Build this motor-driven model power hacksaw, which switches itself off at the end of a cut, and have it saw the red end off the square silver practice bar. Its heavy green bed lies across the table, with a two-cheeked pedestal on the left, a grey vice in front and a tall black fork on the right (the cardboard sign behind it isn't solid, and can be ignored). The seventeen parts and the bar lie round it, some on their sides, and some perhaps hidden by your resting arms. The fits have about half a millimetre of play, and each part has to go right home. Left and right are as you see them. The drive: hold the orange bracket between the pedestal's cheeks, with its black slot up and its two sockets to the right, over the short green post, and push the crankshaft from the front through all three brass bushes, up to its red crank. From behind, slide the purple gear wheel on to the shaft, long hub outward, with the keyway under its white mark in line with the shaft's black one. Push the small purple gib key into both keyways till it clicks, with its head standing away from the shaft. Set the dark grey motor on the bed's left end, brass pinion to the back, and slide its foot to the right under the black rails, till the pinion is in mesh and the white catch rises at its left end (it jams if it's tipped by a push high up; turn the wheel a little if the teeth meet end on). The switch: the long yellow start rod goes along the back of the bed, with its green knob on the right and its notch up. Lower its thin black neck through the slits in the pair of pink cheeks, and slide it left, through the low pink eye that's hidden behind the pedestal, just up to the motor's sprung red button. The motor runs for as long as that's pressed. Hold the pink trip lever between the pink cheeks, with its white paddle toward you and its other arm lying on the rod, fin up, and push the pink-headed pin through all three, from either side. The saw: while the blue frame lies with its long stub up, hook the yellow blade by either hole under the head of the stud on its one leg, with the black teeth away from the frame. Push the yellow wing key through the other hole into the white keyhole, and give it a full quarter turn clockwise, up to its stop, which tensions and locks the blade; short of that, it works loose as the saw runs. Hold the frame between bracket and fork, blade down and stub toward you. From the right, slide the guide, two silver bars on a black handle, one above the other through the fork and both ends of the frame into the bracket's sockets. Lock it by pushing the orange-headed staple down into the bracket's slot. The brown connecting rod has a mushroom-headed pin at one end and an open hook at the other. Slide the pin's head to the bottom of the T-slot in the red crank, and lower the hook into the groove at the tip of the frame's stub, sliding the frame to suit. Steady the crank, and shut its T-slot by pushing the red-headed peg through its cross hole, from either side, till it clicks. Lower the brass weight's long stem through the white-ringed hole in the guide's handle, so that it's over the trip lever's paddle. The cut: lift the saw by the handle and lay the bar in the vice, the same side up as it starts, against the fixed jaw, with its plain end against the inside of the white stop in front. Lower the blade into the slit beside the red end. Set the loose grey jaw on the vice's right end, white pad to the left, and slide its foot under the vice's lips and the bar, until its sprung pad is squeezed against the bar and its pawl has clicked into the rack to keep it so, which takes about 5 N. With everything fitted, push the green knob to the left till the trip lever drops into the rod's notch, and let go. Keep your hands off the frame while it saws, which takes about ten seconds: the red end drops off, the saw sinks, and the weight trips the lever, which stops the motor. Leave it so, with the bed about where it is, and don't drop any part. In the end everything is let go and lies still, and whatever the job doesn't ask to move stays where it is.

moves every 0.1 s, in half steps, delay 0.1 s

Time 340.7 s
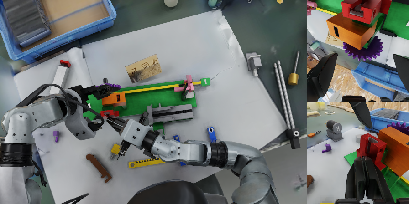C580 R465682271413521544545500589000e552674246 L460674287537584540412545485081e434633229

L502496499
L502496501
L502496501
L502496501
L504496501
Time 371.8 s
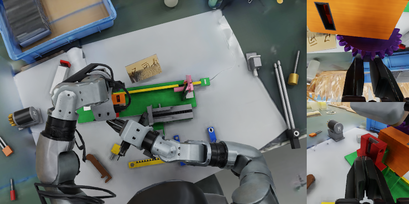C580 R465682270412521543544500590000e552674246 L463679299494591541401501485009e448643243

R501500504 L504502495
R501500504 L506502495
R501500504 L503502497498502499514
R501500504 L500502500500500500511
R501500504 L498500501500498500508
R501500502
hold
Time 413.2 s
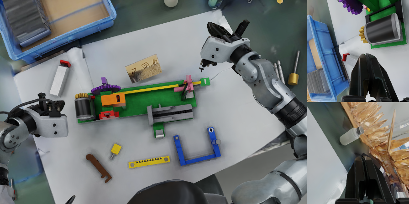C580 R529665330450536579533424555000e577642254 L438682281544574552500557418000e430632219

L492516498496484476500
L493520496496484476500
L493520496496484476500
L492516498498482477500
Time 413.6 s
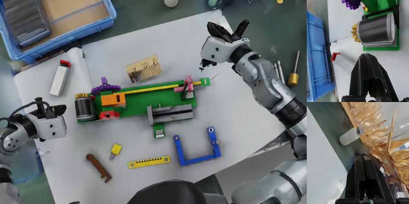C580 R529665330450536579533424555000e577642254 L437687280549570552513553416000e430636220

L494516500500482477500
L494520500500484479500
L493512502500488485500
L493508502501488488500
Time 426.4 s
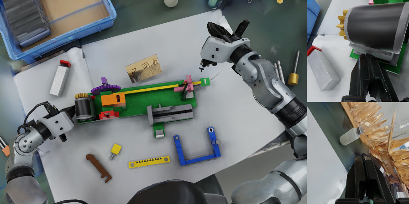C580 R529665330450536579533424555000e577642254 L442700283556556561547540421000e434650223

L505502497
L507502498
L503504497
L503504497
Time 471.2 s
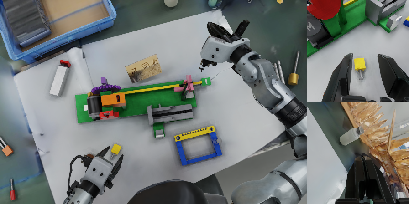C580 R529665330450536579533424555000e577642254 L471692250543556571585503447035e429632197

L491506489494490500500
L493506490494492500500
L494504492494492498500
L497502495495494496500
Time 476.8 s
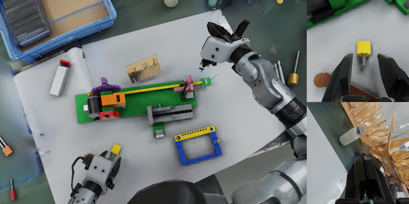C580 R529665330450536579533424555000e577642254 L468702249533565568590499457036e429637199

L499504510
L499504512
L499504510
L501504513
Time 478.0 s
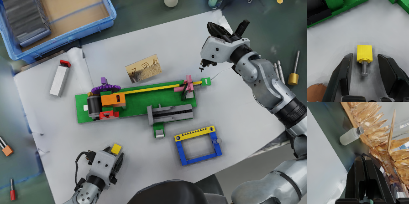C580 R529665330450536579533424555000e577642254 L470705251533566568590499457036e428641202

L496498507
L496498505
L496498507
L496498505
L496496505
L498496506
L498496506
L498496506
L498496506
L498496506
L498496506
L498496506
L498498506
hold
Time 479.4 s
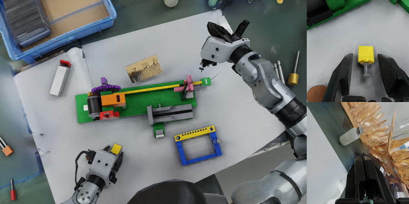C580 R529665330450536579533424555000e577642254 L469705252533565568590500457036e428641202

hold
L499500502502500501464
L499500502502500501464
L499498502502500501479
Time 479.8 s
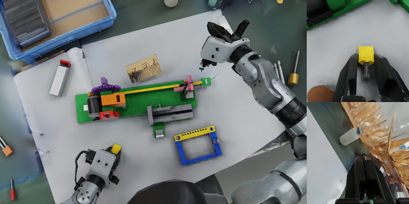C580 R529665330450536579533424555000e578642254 L469705252532565569591500458021e428641202

L502498501500500500480
L502500501500502500480
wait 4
R496498491501492498522 L499486502
R495498480501486498522 L500476500
R493498475501482498515 L502470499
R490494476502484499500 L511472499499502496490
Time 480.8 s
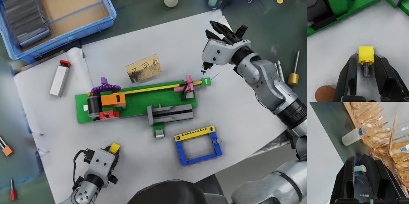C580 R529665328447537577530423557020e578641253 L468702253532565569590501457021e428639202

R492494479501484498500 L515470498500502494490
R493496479501484498500 L517468499500504492490
R493494479501484498500 L515468498500504492490
R495496480501486498500 L515468498500504492490
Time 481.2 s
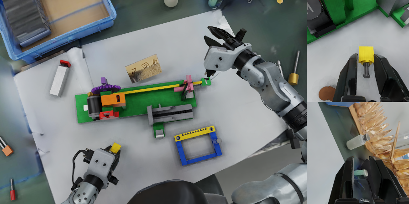C580 R528665324441537571523423559021e580640251 L470697253535564569590499456021e429635200

R496496484501490498500 L513476498500504494490
R495496482501488498500 L519478499501506490490
R494496477501484498500 L525478499501508488490
R495498474501482498500 L529476500504510485490
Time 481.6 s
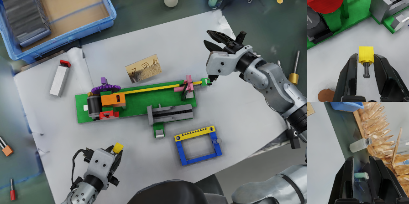C580 R527664320436538567517422561021e581638250 L472693253540562568588495453021e429633199

R495496474501482498500 L529474500504510485490
R496496478501484498500 L525478501504508487490
R496496476501484498500 L527480499502510486490
R497498474501482496500 L529480500503510482490
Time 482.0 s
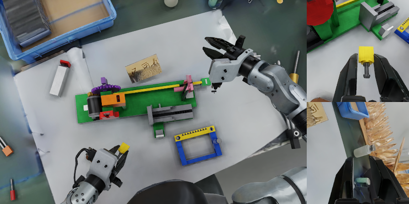C580 R526664315429539559509422562021e582636248 L477689252549557566584489447021e429632199

R496496472501480496500 L533478501506512481490
R496496472501478496500 L531478501506512481490
R499498481499486498500 L519486499503506488490
R499500481499486498500 L519486499503506488490
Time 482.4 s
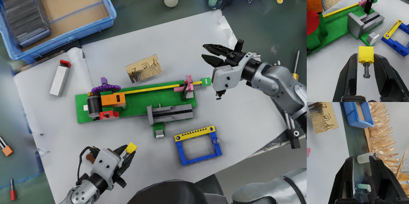C580 R525663311424540551501422562021e583635248 L482686252558551564579483441021e429633199

R499500475499484498500 L525484499503510484490
R496498470501480496500 L532482497504512480490
R496498472501482496500 L527484499505510483490
R496498470499480496500 L530482498505510483490
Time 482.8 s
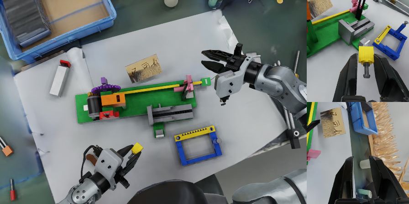C580 R524663306419541543493422562021e583634247 L486683252566544561574477436021e429634200

R499500468499480496500 L530482496505510483490
R499498468499478496500e501508496 L530482496506512481490
R498498472499480498500e501510496 L526484497505510483490
R498498472501480498500 L524484496505510483490
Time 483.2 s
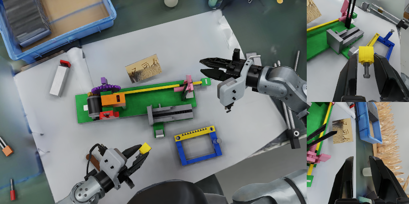C580 R523663301416543532482422560021e583634247 L491680252574534558567472431021e428637202

R497498468499480496500 L526484495506510481490
R495496465501478498500 L529482494506512479490
R496498472499482498500 L524484495507510483490
R495496474498482499500 L523484494506508485490
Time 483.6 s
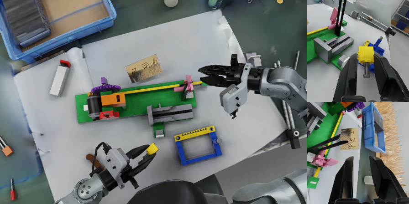C580 R522663295413546520471422556021e583635247 L496677252582522553558468425021e428641205

R494496469498480499500 L525484493507510483490
R495498465498478499500 L527482493507512481490
R496498470498480499500 L521484493507510483490
R494498471496480499500 L520484495509508484490
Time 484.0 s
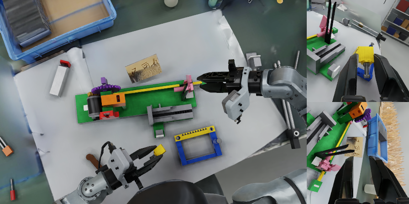C580 R522662290413548510464422552021e583635247 L500675251586513549550466421021e429644207

R494498469496480499500 L523482494509508482490
R495498465497478497500 L524480495512510481490
R496498470496482499500 L518482495509508484490
R494498469496482499500 L516482494511508484490
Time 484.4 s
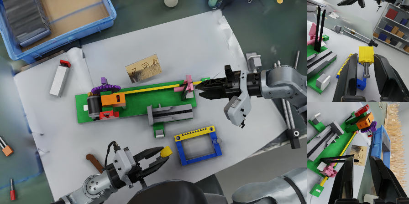C580 R521662285413550499455423546021e582635248 L504672250589502545542465417021e430649209

R495498467496480499500 L518482495511508484490
R493498465496478499500 L520480495511508482490
R494498469496480499500 L516484496510506486490
R494498469496480499500 L512486495510506488490
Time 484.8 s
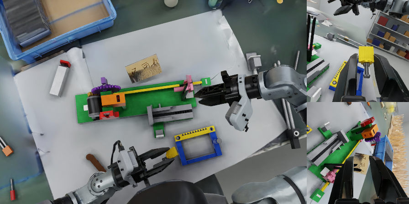C580 R520661280415552488448425540021e582635249 L507670249591491540535465413021e431653211

R493498467496480499500 L512486493510506488490
R494498463496478499500 L512484493508506486490
R495498467496482499500 L510486495508504488490
R495496467496480499500 L505492497506502493490
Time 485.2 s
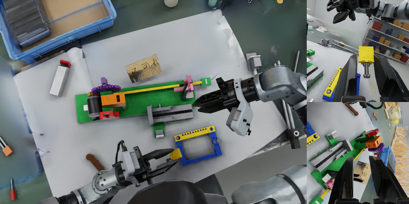C580 R519661275419554478442426533021e581636250 L510668249591483537530467410021e433656213

R493498465496478499500 L502494499
R492496462496476499500 L502496499
R495498467494482498500 L502494499
R494498469494482498500 L502494499
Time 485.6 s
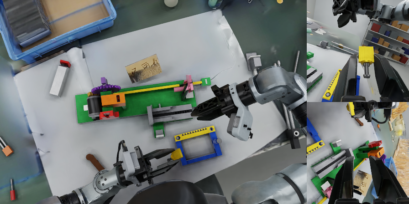C580 R519661269424556468436427525021e580636252 L510667249591481536529468410021e433656213

R494498469494482498500 L501496498
R494498469496480499500 L501496498
R496498472496482499500 L501496498
R496498476496486499500 L501496498
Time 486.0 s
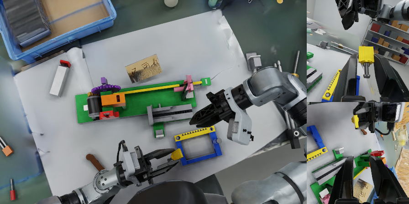C580 R518660264430558459432429516021e579636253 L510667248591481536529468410021e433657213

R496498476494488498500 L501496498
R496498478494488498500 L502496499
R495498480494488500500
R497498482494490500500
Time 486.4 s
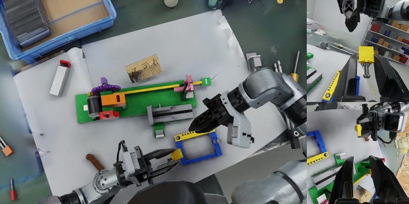C580 R517660261434559453430430511021e578636254 L510667248591480536529469409021e433657213

R497498482496492501500
R497498482496492499500
R498498485496492499500e496486505
R499500487496492499500e496484507
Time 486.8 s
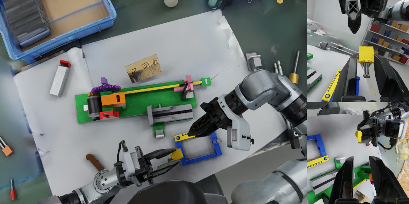C580 R517660258437560450429430507021e578636255 L510667248591480536529469409021e433657213

R499500489494496500500
R499502489492496500500
R498500491494496498500
R499500489496496501500
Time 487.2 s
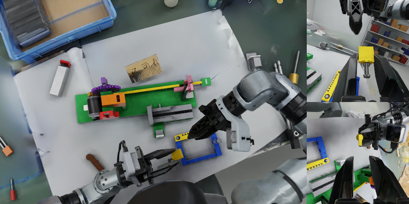C580 R517660257439560448428431504021e577634255 L510667248591480536529469409021e433657213

R498498487496494501500
R498498487496494501500
R497500489496494499500
R497500489494494498500
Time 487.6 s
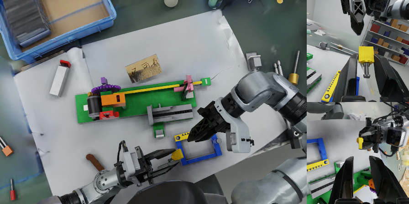C580 R517660256441560446428431502021e577634256 L510667248591480536529469409021e433657213

R497498489494494498500e494488507
R498498487494494500500e496486505
R499500489494498500500
R500504492494500500500
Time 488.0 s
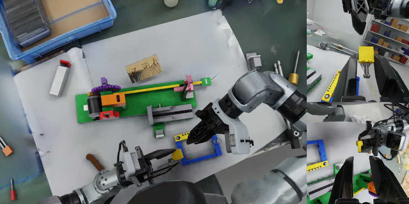C580 R516659254443560444427431499021e576632257 L510667248591480536529469409021e433657213

hold
hold
hold
R499502498
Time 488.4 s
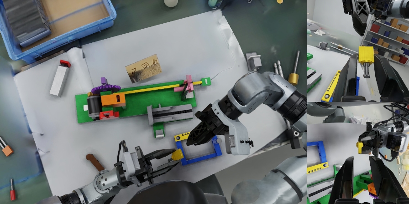C580 R516660254443560444427431500021e576632257 L510667248591480536529469409021e433657213

R497504495
R495506494
R495508494
R493506494
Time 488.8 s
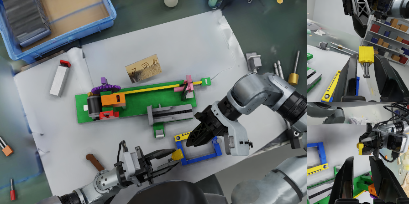C580 R516660253443560443427431500021e576633257 L510667248591480536529469409021e433657213

R493506494498498499500
R493504496
R495504496
R495506496
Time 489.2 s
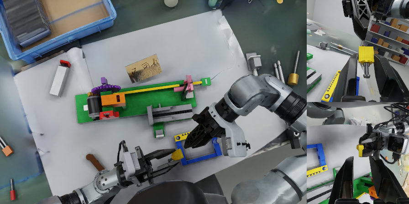C580 R515661252444559442427432500021e576633257 L510667248591480536529469409021e433657213

R493506494
R493506496
R493506496501500498500
R493504496
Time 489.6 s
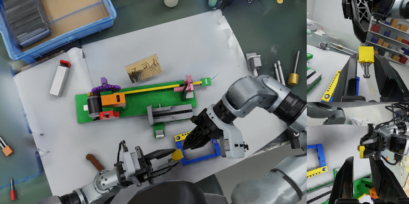C580 R514663252445560442427432500021e576634257 L510667248591480536529469409021e433657213

R493504496
R493502496
R493504494
R493504494
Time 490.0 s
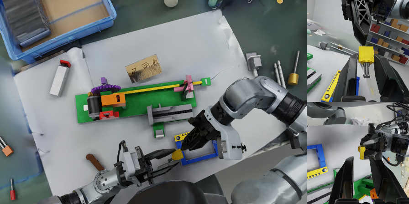C580 R514663251445561443426433499021e576634257 L510667248591480536529469409021e433657213

R493506494
R493504494
R493504494
R493504496
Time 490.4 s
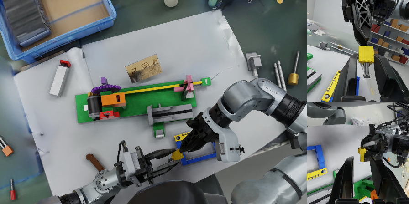C580 R513664250445561443426433499021e576635257 L510667248591480536529469409021e433657213

R493504496
R493504494
R493504494
R493504494
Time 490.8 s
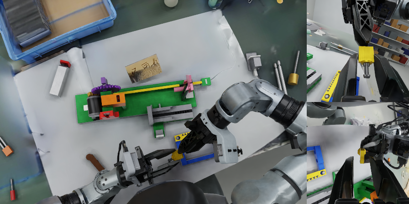C580 R512665249445561443426433499021e575635257 L510667248591480536529469409021e433657213

R493506494
R493506494
R493504494
R493502496
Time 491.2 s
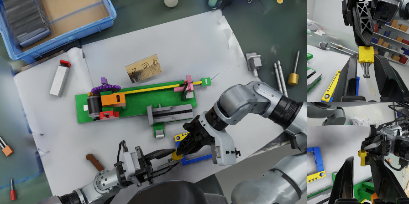C580 R511666248445561443426433499021e575636258 L510667248591480536529469409021e433657213

R493504494
R493504494
R493506494
R493504494
